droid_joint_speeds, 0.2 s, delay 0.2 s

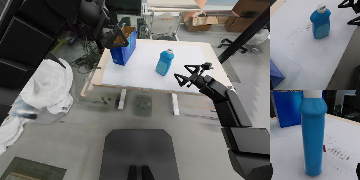R joints -4 29 -3 -90 -33 43 11, 564 -242 110, 76 65 -8, 65 -76 1, 99. L joints 61 -40 -46 113 74 -6 -73, 546 79 319, 37 -64 -67, -90 -42 -10, 100. Torso joints 140. Base. Camera 219 26 485, 50 0 -87, 0 -100 -1

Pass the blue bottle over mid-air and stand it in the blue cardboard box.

[-0.02, -0.05, 0.03, 0.03, 0.00, 0.00, 0.00, 0.01, 0.00, -0.01, 0.00, -0.03, 0.01, 0.00, 0.00, 0.01, 0.000, 0.000, 0.000, 0.00]
